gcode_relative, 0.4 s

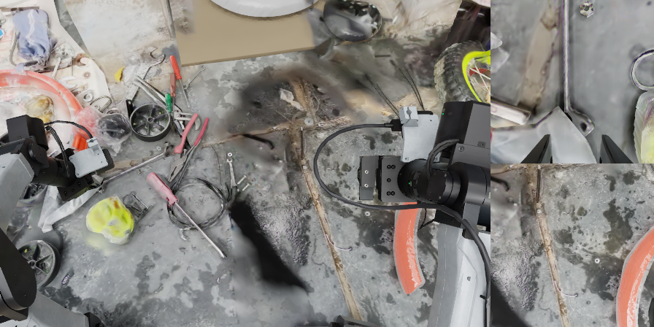R 273 -295 312, 47 1 -88, 1 -100 -1, 98. L 362 315 71, 24 -23 -94, -87 -48 -11, 31. Camera 51 -50 859, 40 0 -91, -1 -100 0

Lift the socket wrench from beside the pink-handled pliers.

T2 G91 G1 X0.1 Y0.1 Z-0.4 A0.0 B-0.2 C0.0 S30.1
